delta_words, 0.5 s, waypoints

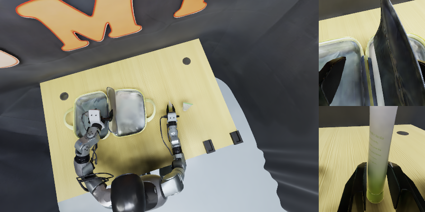R 65 983 220, -8 11 99, 100 -1 9, 22. L -301 825 159, 5 55 83, 100 -1 -6, 82. Camera 1057, 0 98 22, 100 0 0

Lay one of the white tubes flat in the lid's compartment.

R left 18 up 54 near 11 tipnear 6 ccw 1 close 6 L close 1
